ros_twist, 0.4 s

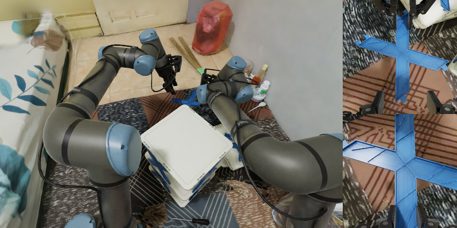R 679 -78 168, 1 37 -93, 100 -2 0, 29. L 678 80 256, 0 -38 -93, -100 -1 0, 59. Camera 28 -15 943, 57 10 -81, 17 -99 0

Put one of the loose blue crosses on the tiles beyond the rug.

right_twist: {linear: {x: -0.001, y: 0.026, z: 0.011}, angular: {x: 0.01, y: 0.00, z: 0.00}}
right_gripper: {position: 0.000}
left_twist: {linear: {x: 0.001, y: -0.003, z: -0.029}, angular: {x: 0.00, y: 0.00, z: 0.00}}
left_gripper: {position: 0.060}
